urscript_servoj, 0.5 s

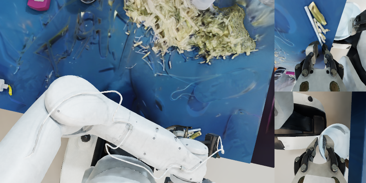R joints -141 -65 89 -106 -151 -32 -28, 23 -159 -59, 15 64 -75, 98 0 20, 15. L joints 30 -101 18 -87 38 19 -78, 149 -122 30, 6 -2 -100, -100 -4 -6, 9. Camera 295 69 855, -3 -5 -100, 23 -97 4
servoj([-2.4678, -1.1381, 1.5471, -1.8538, -2.6437, -0.5643, -0.4852]) # right
rq_move(224) # right
servoj([0.5169, -1.7704, 0.3198, -1.5122, 0.6595, 0.3372, -1.3633]) # left
rq_move(235) # left

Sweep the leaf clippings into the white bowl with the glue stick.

rq_move(255) # right
servoj([0.7127, -1.6804, 0.1375, -1.5669, 0.8434, 0.5592, -1.5293]) # left
rq_move(237) # left
